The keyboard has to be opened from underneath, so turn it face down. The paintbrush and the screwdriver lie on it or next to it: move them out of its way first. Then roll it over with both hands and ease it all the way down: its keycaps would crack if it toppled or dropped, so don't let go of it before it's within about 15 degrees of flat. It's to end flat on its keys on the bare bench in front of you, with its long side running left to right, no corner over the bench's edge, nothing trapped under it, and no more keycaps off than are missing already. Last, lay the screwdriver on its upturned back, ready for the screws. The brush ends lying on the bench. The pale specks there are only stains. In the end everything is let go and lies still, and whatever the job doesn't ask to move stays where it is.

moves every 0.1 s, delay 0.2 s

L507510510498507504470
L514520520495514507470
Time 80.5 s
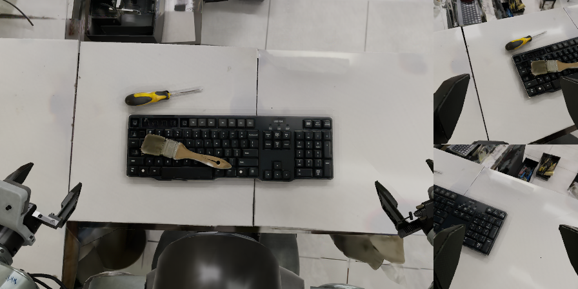C585 R575657256469558576593501537082e574654192 L438661255534558574592496462082e437659196

L525533533492524513482
L529543541490529516500
L533549546489533519500e479481547
L534553546488534519500e484478558
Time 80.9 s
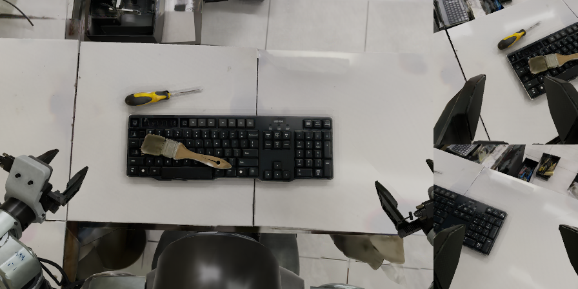C585 R575657256469558576593501537082e574654192 L445670266543567560580502441052e434657204

L535555543486535518500
L535556541485534517500
L529557537485532519500
L524557534486531520500
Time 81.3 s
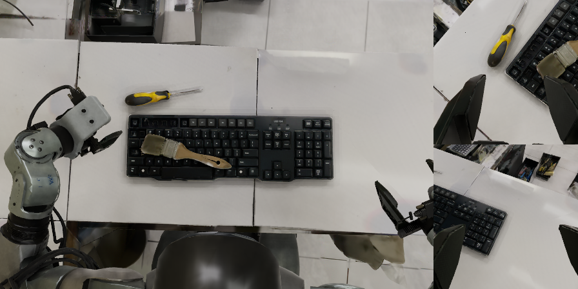C585 R575657256469558576593501537082e574654192 L458685285547582532548507412052e432653226

L514548523488524518500
L505533518493518515500
L497517509496509509500
L497505506499505504500
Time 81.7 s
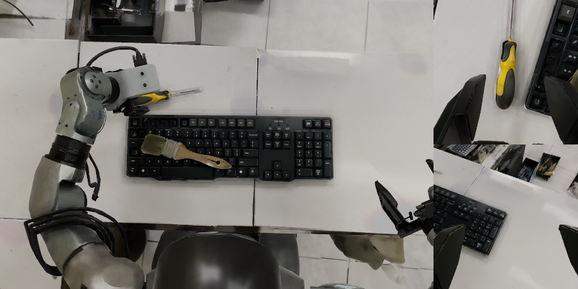C585 R575657256469558576593501537082e574654192 L467702295537593506518499402052e442652246

L497497504
L502494506503502500500
L502493507503501500500
L502493506
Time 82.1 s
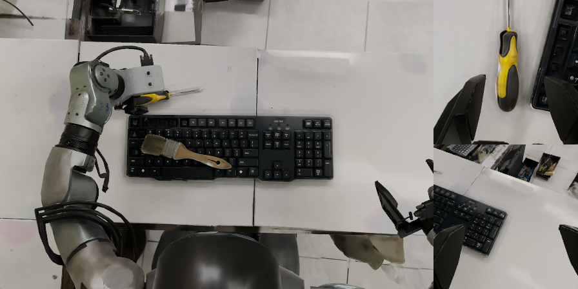C585 R575657256469558576593501537082e574654192 L465705295534594501514496401052e445652249

L502494505
L502496503
L501497502
L500498501
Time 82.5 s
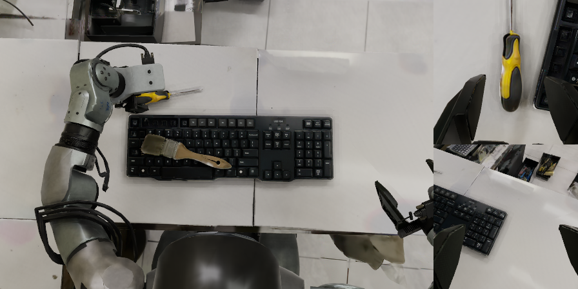C585 R575657256469558576593501537082e574654192 L466703296534594503513498401052e446652249

hold
hold
hold
L499509501500498500500
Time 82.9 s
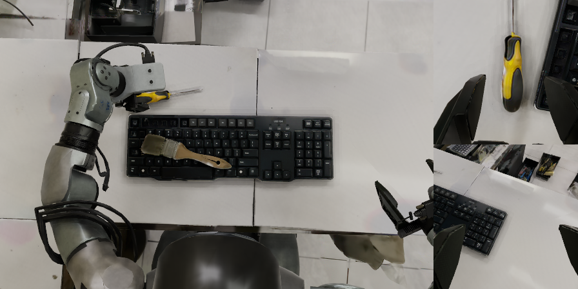C585 R575657256469558576593501537082e574654192 L466703297535594503513499401052e446652249

L498519502500497500500
L498524501
L498523499499498500500
L498521498
L499521498
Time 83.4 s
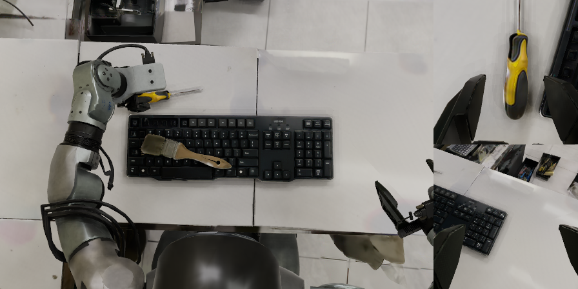C585 R575657256469558576593501537082e574654192 L466708297535594505516499401052e448653250

L499514498
L499508499
L500503499
L500503498
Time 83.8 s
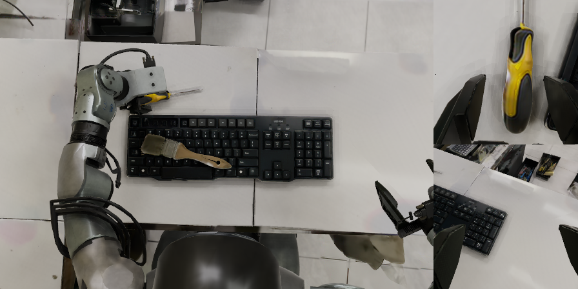C585 R575657256469558576593501537082e574654192 L466713297535594505517499402052e451654251

L501502498
L501502498
L501502498
L501502499
